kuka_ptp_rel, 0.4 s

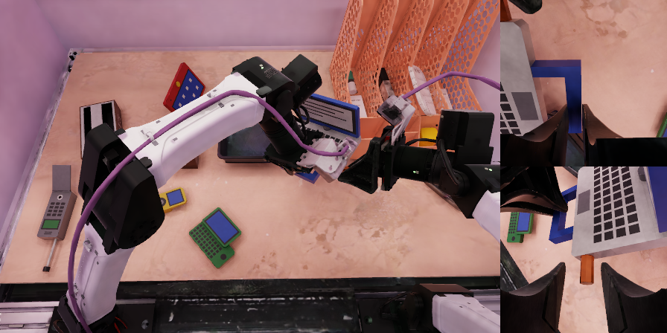R joints -1 64 40 -22 -50 -13, 262 -186 155, 46 75 -47, 66 -65 -39, 37. L joints -48 127 119 -69 31 78, 285 -82 126, -24 -48 -85, -79 60 -11, 14. Camera -24 18 701, 48 -1 -88, -1 -100 0

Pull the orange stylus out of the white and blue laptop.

R: PTP_REL {A1 -0.01, A2 -0.17, A3 -0.09, A4 -0.06, A5 0.13, A6 0.16}
R: GRIP(35.6)
L: PTP_REL {A1 0.00, A2 0.00, A3 0.00, A4 0.00, A5 0.00, A6 -0.05}
L: GRIP(0.0)
